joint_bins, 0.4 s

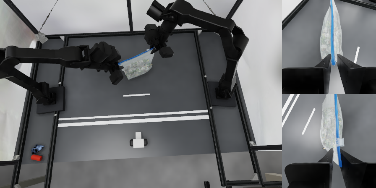R joints -28 110 104 -69 -23 -55, 178 -89 179, -19 41 -89, 91 41 -1, 6. L joints 6 89 64 -23 -8 -10, 108 65 166, 27 -62 -74, -91 -41 1, 8. Camera -289 -30 876, 33 0 -94, -3 -100 -2

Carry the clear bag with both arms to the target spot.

123 135 138 126 128 130 0 143 128 128 129 143 144 0
